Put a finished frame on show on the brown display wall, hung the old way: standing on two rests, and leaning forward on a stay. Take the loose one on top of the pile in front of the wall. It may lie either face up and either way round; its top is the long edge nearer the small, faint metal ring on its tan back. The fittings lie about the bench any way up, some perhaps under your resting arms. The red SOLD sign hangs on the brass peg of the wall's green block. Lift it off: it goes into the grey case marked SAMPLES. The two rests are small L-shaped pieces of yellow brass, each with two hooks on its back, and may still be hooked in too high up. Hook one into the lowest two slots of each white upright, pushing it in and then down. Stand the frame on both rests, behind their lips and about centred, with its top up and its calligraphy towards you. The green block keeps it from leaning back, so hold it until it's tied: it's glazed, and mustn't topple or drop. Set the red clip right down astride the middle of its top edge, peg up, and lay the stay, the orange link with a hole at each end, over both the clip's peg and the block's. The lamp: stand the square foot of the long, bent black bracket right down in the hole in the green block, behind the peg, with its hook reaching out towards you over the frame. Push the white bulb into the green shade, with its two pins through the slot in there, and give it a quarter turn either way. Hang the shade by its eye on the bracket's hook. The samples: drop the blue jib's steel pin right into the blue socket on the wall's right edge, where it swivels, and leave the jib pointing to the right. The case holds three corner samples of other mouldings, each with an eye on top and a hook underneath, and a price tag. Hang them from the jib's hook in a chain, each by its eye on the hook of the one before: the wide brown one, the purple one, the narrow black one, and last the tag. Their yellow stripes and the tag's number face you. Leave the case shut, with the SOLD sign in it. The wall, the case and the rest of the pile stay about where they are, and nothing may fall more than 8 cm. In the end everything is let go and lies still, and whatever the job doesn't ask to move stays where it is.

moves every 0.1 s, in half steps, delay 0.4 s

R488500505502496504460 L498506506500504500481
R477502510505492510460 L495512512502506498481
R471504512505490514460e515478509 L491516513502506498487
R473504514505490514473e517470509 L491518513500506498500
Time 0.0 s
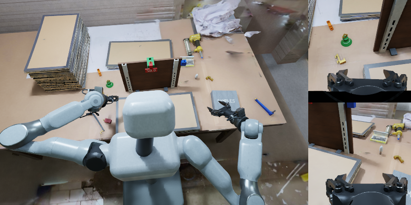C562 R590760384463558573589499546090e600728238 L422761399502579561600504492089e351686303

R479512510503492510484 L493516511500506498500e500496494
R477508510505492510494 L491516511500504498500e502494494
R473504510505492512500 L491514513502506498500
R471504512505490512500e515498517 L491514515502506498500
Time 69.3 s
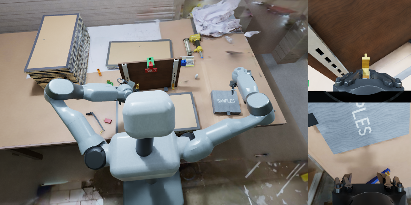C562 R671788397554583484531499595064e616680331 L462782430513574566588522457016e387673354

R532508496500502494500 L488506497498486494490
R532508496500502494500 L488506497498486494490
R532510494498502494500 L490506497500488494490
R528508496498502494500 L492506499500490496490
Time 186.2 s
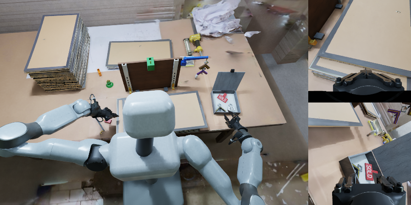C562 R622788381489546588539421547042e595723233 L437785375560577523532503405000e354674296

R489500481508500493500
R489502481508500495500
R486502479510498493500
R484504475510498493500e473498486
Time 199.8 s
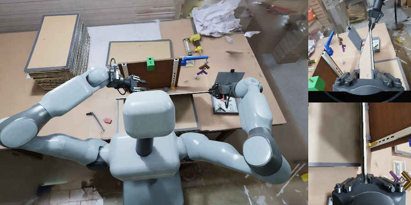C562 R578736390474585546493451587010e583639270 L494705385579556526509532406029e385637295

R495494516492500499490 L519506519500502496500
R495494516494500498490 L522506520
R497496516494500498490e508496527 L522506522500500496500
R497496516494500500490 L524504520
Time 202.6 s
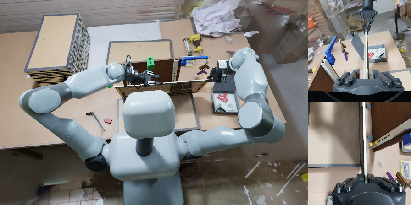C562 R577730405475593526492471595010e584634298 L512714401585548523509531405029e396637322

hold
hold
hold
L512520501
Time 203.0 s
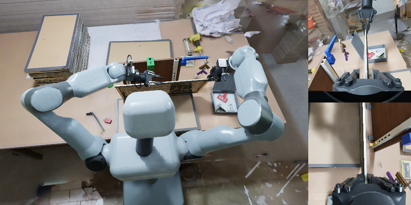C562 R577729406475594525492473596010e584634299 L513715402585548523508531405029e397637324

L520534502502502500500
L520538502
L512522501
L508518501
L508518505
L508520505e496514520
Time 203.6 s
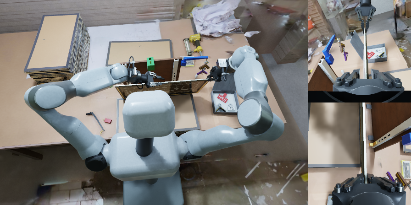C562 R577729406475594524492473596010e584634299 L516719402585547523507532405029e399638326

L504516506e491514519
L504510506
L504508506
L504508504
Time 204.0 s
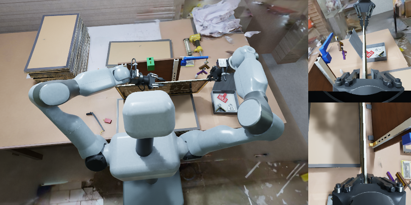C562 R577729405475594524492473596010e584634299 L518724403585548522507532405029e401639330

L502508504
L502510504
L502508506e491512513
L500504504e489512509
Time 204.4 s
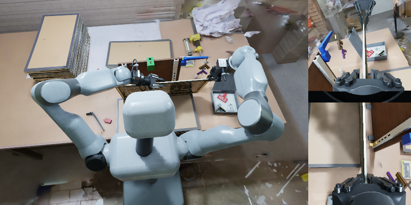C562 R577729405475594524492473596010e584634299 L519726403585548522507531405029e400641333

hold
hold
hold
L500500502502498500471
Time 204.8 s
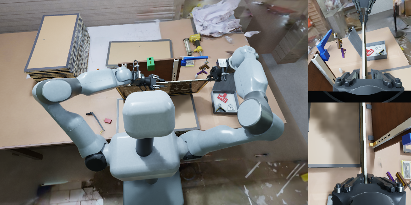C562 R577729405475594524492473596010e584634299 L519728404585548522507531405029e400642334

L500500502500498500471
L500500496500500500482
L500500498500500500491
L500500500500500500491
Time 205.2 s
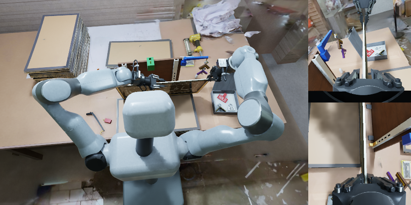C562 R577729405475594524492473596010e584634299 L520727404585547523507532405024e400642335

L500500500500500500491
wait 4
R500502500500500500524
R500502500498500500524
R498490496498500500520
R496478494500500500505
R494470494
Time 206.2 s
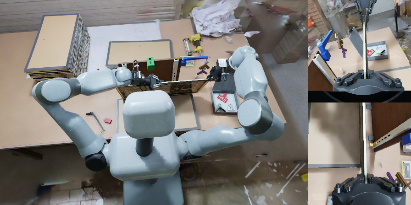C562 R576729405475594524492473596011e584634299 L519728404585548523508532406010e400642335

R494472494
R490476495 L500496500e490508503
R483478493 L500494500e488508503
R479478494e473486492 L502492500
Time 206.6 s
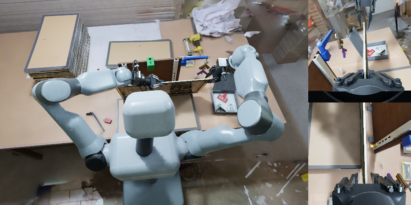C562 R575727404474594524492474596033e584634299 L519728404585548523508532406010e399642335

R479480494e473486492 L502492500
R490488495 L502492502
R472480496 L500478504
R454468496 L500462504
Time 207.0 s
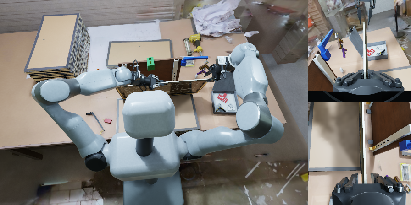C562 R572722403474594524492473596033e581633296 L519727404585548523508531405010e398643335

R456472501 L497464512
R471486508498498496500 L496470520
R475492510 L494478521500498498491
R475492512 L491482519
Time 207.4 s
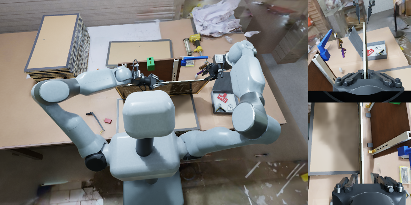C562 R567719403474594524492473596033e577631296 L519726403584549522507530405010e398643334

R477492510 L492480521
R477492510498500498500 L490482521
R479492508 L491484519500498496491
R479494510496500500500 L492486521
